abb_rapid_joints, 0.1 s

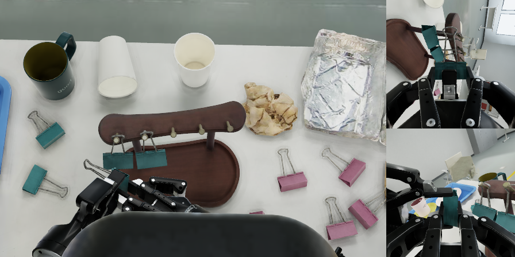R joints 30 -2 2 66 65 33 -2, 300 107 205, 51 86 -8, 76 -49 -43, 21. L joints -3 33 -25 -113 -131 -33 5, 298 112 210, 81 -41 -42, 40 -15 91, 51. Camera 48 -13 1149, 35 1 -94, 2 -100 0
T_ROB_R: MoveAbsJ [29.7,-2.4,2.5,66.0,65.0,32.5,-2.4], vmax, fine, tool0;
T_ROB_R: g_MoveTo 20.6;
T_ROB_L: MoveAbsJ [-2.6,33.4,-24.8,-113.0,-130.6,-33.1,4.7], vmax, fine, tool0;
T_ROB_L: g_MoveTo 51.3;

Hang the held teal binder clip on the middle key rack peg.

T_ROB_R: MoveAbsJ [29.6,-2.3,2.4,66.0,65.0,32.5,-2.4], vmax, fine, tool0;
T_ROB_R: g_MoveTo 0.0;
T_ROB_L: g_MoveTo 68.0;
